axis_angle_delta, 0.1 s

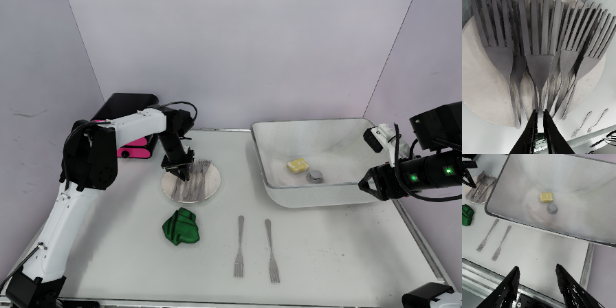R 221 -313 264, 54 23 -81, 38 -93 -1, 50. L 422 164 46, -8 -22 -97, 3 -97 22, 7. Camera -166 4 677, 75 1 -66, 3 -100 2

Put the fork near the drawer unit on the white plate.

right position: -0.3 -0.3 -0.3; rotation: -0.75 0.65 0.06 1.5; gripper: 5.0
left position: -0.1 -0.6 -0.1; rotation: -0.92 0.39 -0.03 1.5; gripper: 0.0
